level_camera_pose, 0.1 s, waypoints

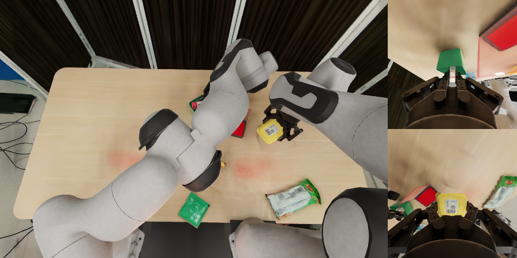R 302 752 293, -21 97 -15, 56 0 -83, 72. L 44 834 455, -75 64 -18, 22 -1 -97, 14. Camera 898, 1 93 37, 100 -1 0
R575688323479597485556500417072 L511708364425564482522499403014

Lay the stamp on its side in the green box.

R575688323479596485555499417060 L511709364426564481524500403027
